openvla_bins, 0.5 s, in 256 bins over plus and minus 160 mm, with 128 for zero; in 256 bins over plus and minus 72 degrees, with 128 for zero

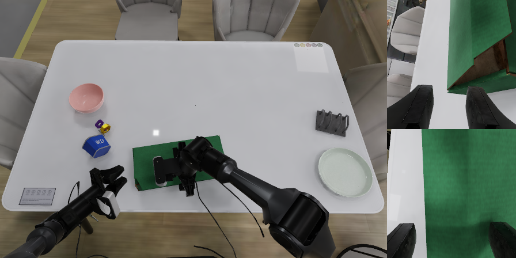R -38 140 825, -22 39 89, -17 -92 36, 63. L -219 139 805, 57 -49 67, 7 83 55, 27. Camera 896, 1 -49 -87

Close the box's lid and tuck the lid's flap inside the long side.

128 126 127 129 128 128 190 127 127 128 128 128 127 78
